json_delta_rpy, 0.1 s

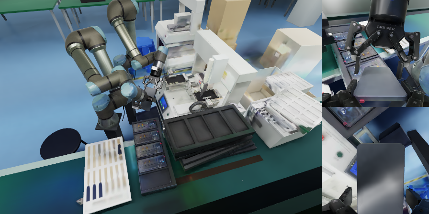R 299 -175 195, 19 58 -79, -95 31 0, 88. L 311 -136 223, -25 -75 -62, -97 23 11, 76. Camera 442 -916 963, -5 66 -75, 100 7 0

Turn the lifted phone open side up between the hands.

{"left": {"rotation": {"roll": 3.5, "pitch": 8.8, "yaw": 7.5}, "grip": 0.42}}
